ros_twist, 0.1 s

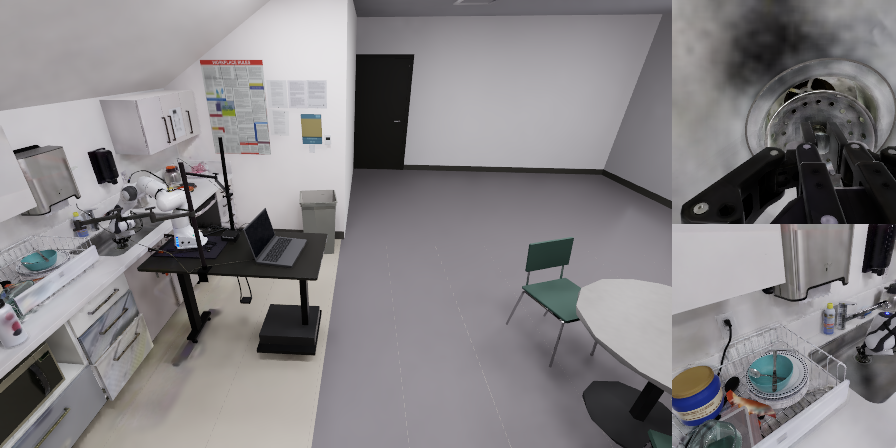R 685 -232 -138, 24 -7 -97, 64 76 10, 16. Camera -1224 1974 1231, 6 -89 -45, -100 -6 0

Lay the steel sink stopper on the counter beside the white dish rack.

twist: {linear: {x: -0.025, y: 0.084, z: 0.162}, angular: {x: 0.17, y: 0.04, z: 0.05}}
gripper: {position: 0.000}
